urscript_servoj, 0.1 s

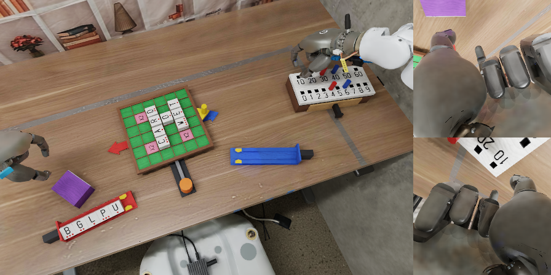R joints -39 -67 -17 -77 -23 21 33, 594 -445 115, 0 1 -100, -99 11 0, 29, tips -63 -144 230, -59 -182 231, -30 -138 133, -6 -138 135, 8 -150 123. L joints 55 67 8 -113 26 -3 -32, 530 291 150, 0 0 -100, 100 -1 0, 40, tips -67 140 221, -67 191 222, -35 150 122, -17 156 123, 5 158 114. Camera 173 11 783, 41 -15 -90, -35 -94 0
servoj([-0.6870, -1.1750, -0.2929, -1.3370, -0.3944, 0.3638, 0.5694]) # right
rq_move(177) # right
set_thumb([-0.063, -0.144, 0.230]) # right
set_index([-0.059, -0.182, 0.231]) # right
set_middle([-0.030, -0.138, 0.133]) # right
set_ring([-0.006, -0.138, 0.135]) # right
set_little([0.008, -0.150, 0.123]) # right
servoj([0.9527, 1.1706, 0.1469, -1.9639, 0.4577, -0.0575, -0.5645]) # left
rq_move(147) # left
set_thumb([-0.067, 0.140, 0.221]) # left
set_index([-0.067, 0.191, 0.222]) # left
set_middle([-0.035, 0.150, 0.122]) # left
set_ring([-0.017, 0.156, 0.123]) # left
set_little([0.005, 0.158, 0.114]) # left

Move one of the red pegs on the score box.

servoj([-0.6484, -1.1808, -0.3025, -1.2340, -0.4012, 0.4252, 0.5595]) # right
rq_move(180) # right
rq_move(141) # left
set_thumb([-0.067, 0.141, 0.221]) # left
